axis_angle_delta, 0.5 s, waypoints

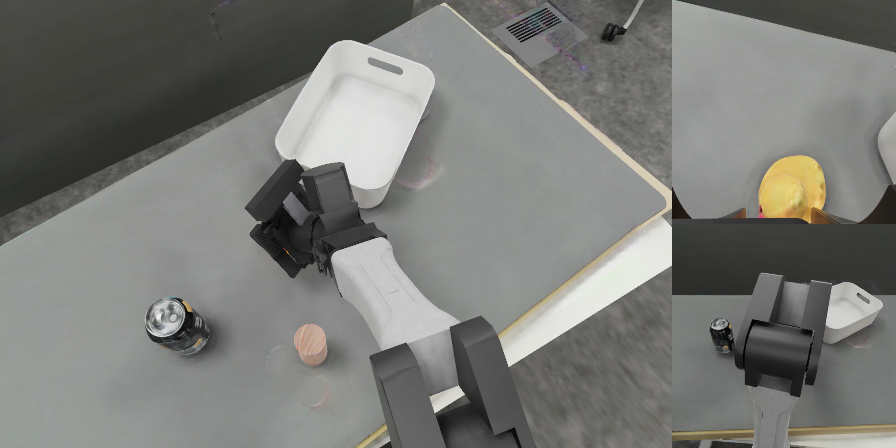R 391 -195 42, 75 6 -66, 5 -100 -4, 57. Camera 149 -1 759, 25 -34 -91, -81 -58 -1

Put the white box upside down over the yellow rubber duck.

position: -3.4 -3.2 4.6; rotation: -0.93 -0.31 0.20 18.7; gripper: 5.6
